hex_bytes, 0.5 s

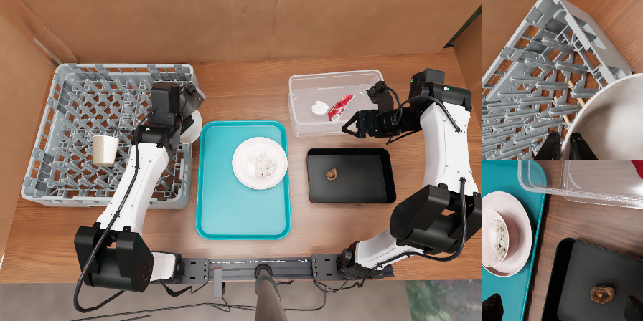R 294 702 328, -50 84 22, 87 46 20, 68. L -210 694 398, -16 69 70, 64 62 -46, 8. Camera 914, -3 95 32, 100 3 0

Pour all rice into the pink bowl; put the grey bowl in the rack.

8008008008008008004555DF5AE964674876558FFF
